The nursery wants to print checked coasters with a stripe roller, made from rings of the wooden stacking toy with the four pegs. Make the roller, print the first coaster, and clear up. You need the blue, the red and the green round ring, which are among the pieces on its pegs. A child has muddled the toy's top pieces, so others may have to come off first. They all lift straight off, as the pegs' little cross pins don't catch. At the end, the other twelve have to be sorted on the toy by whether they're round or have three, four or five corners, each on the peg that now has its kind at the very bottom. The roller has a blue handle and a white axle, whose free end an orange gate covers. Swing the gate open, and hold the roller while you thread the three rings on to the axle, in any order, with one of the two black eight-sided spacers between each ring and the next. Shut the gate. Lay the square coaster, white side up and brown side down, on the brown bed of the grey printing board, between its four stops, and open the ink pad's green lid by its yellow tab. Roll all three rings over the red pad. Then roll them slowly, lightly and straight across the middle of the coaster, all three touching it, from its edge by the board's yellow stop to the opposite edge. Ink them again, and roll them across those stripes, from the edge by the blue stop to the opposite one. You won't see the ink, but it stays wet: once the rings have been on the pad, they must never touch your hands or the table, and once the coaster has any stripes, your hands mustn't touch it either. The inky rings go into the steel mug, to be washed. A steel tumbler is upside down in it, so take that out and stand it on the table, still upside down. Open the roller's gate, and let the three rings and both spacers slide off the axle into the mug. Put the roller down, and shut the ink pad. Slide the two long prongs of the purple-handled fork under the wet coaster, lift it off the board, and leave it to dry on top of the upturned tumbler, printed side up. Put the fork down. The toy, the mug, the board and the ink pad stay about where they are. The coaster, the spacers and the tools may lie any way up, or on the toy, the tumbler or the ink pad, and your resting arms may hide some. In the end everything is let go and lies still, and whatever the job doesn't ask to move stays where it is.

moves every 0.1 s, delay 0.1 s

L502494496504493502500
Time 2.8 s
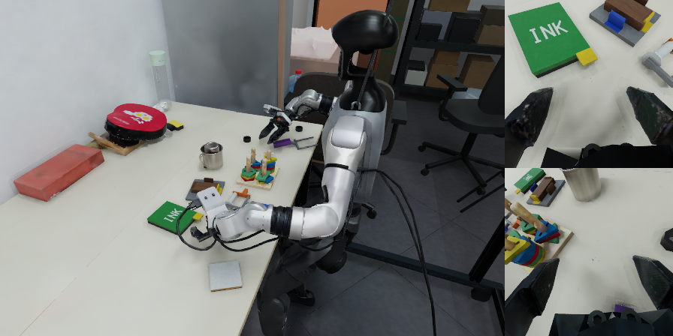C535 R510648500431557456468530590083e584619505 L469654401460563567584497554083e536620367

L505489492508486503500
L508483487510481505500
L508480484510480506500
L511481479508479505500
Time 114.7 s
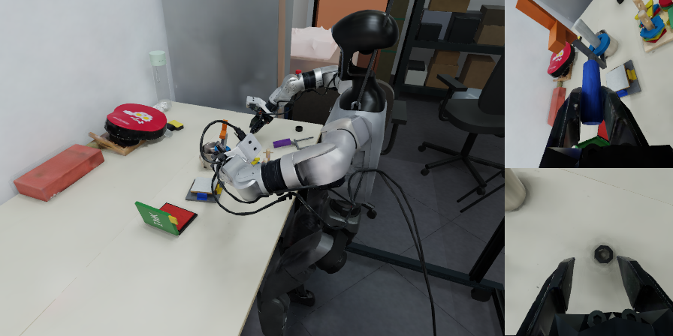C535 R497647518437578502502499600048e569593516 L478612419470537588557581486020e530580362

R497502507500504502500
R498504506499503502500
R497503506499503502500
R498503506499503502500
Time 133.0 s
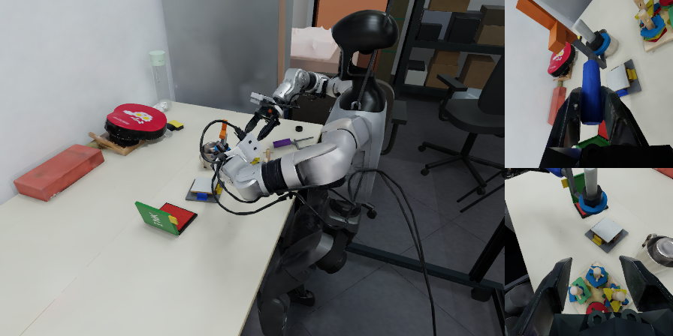C535 R500620458437557448440506580054e560600513 L477612419469537588557581486020e530580362

R520512513502509500500
R523517516503510499500
R519512511502508500500
R514510507502506500500
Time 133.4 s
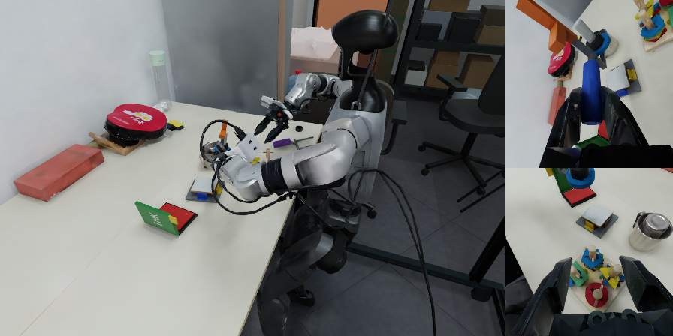C535 R506625463432559456448504586054e568601515 L477612419469537588557581486020e530580362

R510510506502504500500
R508510505502503500500
R507509505502503500500
R506508504
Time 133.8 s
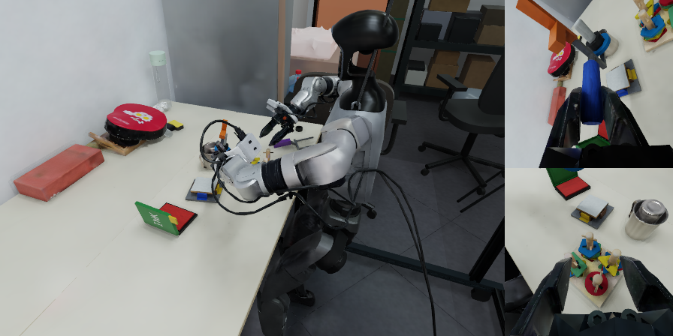C535 R509628465430560461453503588054e574602515 L477612419469537588557581486020e530580362

R506508503502502500500
R506508503
R506508502502501499500
R506507502
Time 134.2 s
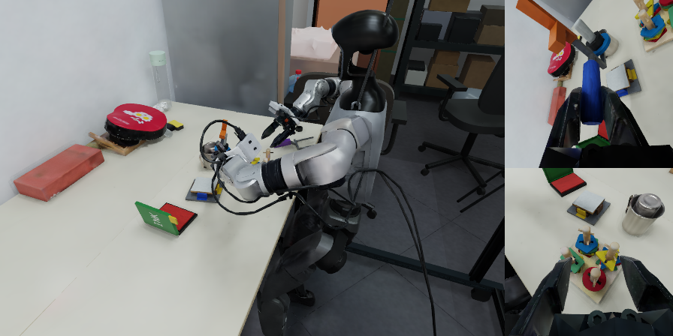C535 R510630467429560464456501590054e576602515 L477612419469537588557581486020e530580362

R505505501
R505505500
R503503499
R503503499
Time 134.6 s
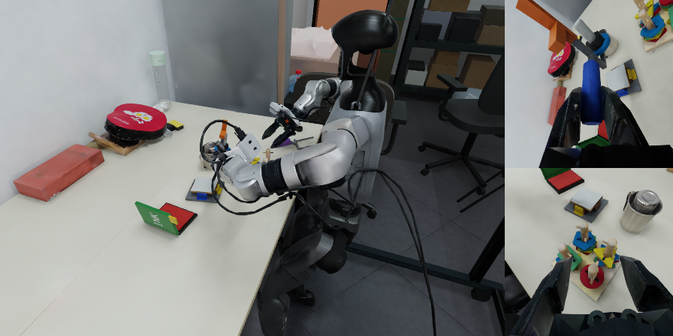C535 R511631468428561465456500590054e577602515 L478612419469537588557581486020e530580362

R504503499
R504503499
R503502499
R502502499
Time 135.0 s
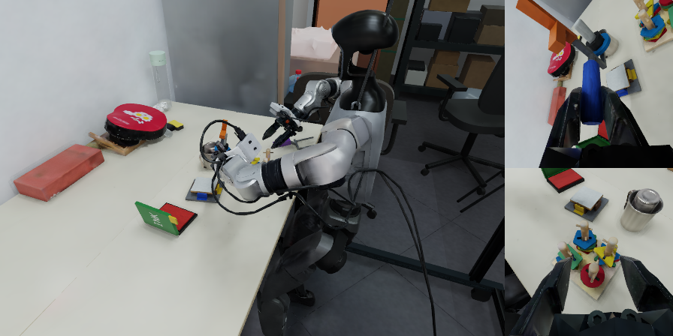C535 R511631468429561465456500590054e577602515 L478612419469537588557581486020e530580362

R501502499
hold
hold
hold
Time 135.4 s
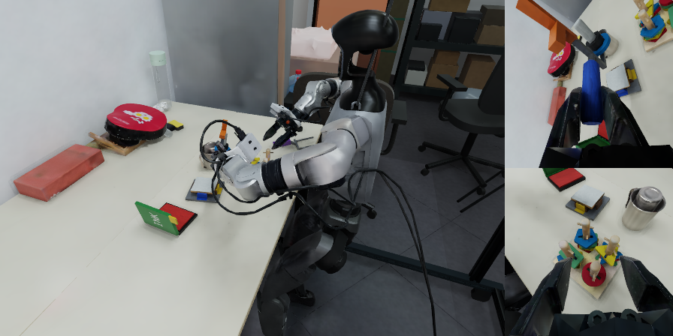C535 R512632467429561465456500590054e578603514 L478612419469537588557581485020e530580362

hold
R500508500
R499517500
R499523501
R498525502
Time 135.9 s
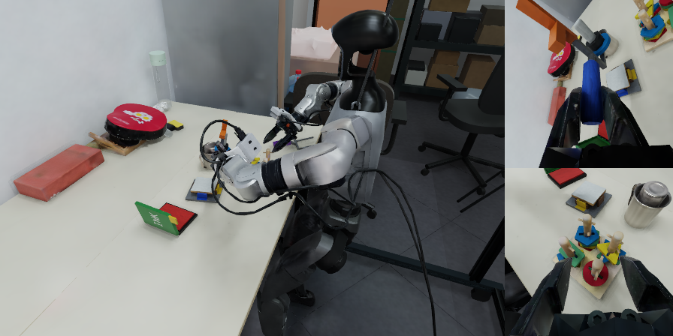C535 R512636467429561465456501590054e578606513 L478612419469537588557581485020e530580362

R498523502
R498520502
R499516502
R499510501
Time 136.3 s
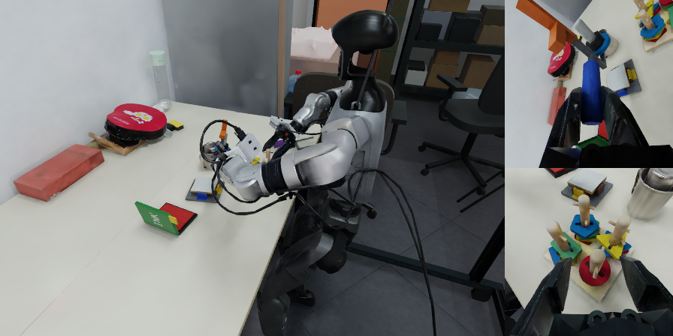C535 R511643467429561465456500590054e580610512 L478612419469537588557581485020e530580362

R499508500
R500508499
R501509499
R501509500
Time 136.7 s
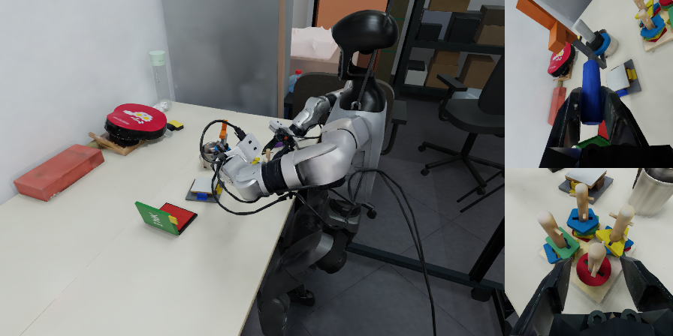C535 R511647467429561466456500590054e580611511 L478612419469537588557581485020e530580362

R500509500
R500508499
R501505499
R501503499
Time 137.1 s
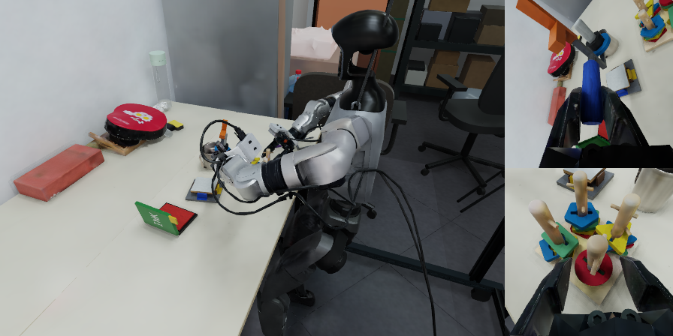C535 R511649468429561466456500590054e581612510 L478612419469537588557581485020e530580362

hold
hold
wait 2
R501503498
R501507497
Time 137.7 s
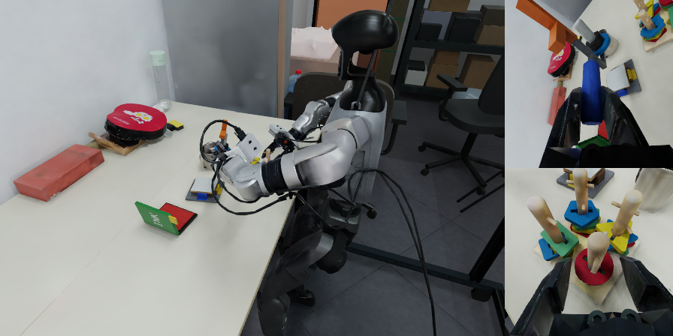C535 R511650467429561465456500590054e581613510 L478612419469537588557581485020e530580362

R501506498499500500471
R501503500500500500471
R500501500500499500481
R501501500500499499481
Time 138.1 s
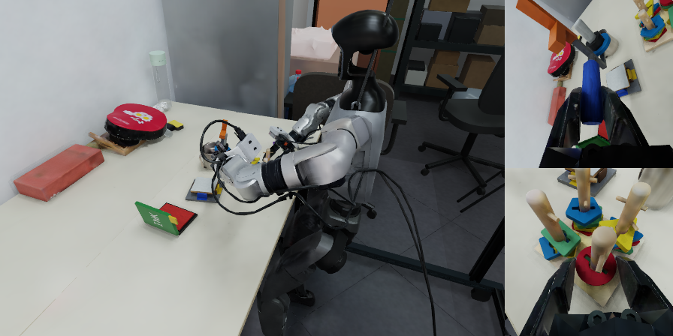C535 R511651467429561465456501590044e581613509 L478612419469537588557581485020e530580362

R501501501500500499481
R501494501
R501487501
R501480499
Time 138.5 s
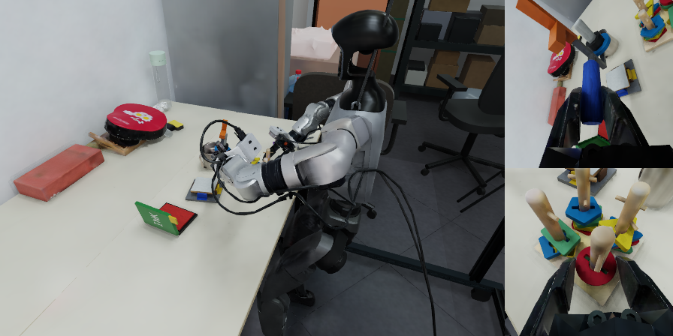C535 R511650467429562465456501590044e581613510 L478612419469537588557581485020e530580362

R500478498
R500478498
R500478499
R501479499
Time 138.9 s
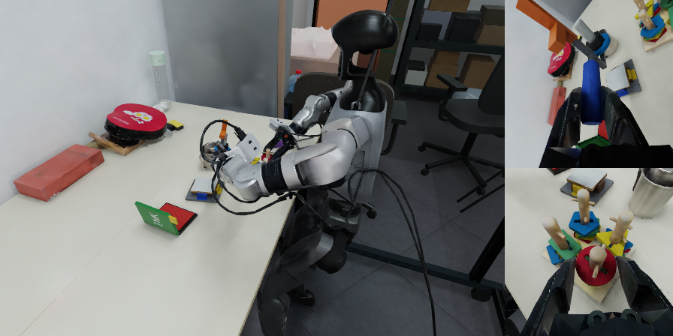C535 R511643467429561465456501590044e580610512 L478612419469537588557581485020e530580362

R501479499
R501479499
R500479499
R501479499
